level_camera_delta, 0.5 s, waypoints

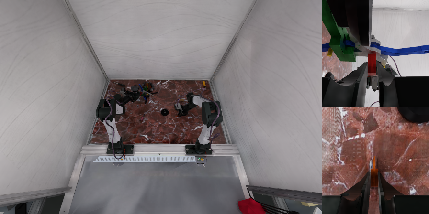R 177 933 473, -67 72 -16, -22 0 97, 10. L -178 814 616, 70 -3 72, -6 -100 2, 11. Camera 964, 1 86 51, 100 -1 0

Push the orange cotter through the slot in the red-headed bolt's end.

R421452479506501499490 L500500500500500500489
